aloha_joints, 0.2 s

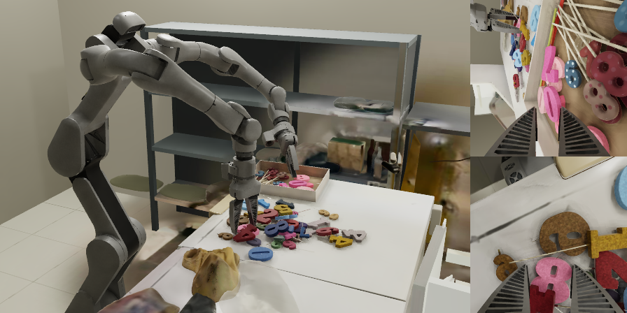R joints 55 -34 -137 -88 6 14 52, 511 -188 17, 1 -1 -100, 50 87 -1, 69. L joints -25 65 114 -59 41 -49 33, 573 247 58, 43 -75 -50, -25 43 -87, 37. Camera 1018 -1670 832, -32 88 -34, 94 34 0
[-0.430, 1.127, 1.986, -1.038, 0.710, -0.858, 0.576, 0.31, 0.959, -0.597, -2.384, -1.528, 0.106, 0.240, 0.915, 0.57]

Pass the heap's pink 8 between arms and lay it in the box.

[-0.430, 1.127, 1.986, -1.038, 0.710, -0.858, 0.576, 0.32, 0.951, -0.592, -2.376, -1.510, 0.142, 0.217, 0.928, 0.53]
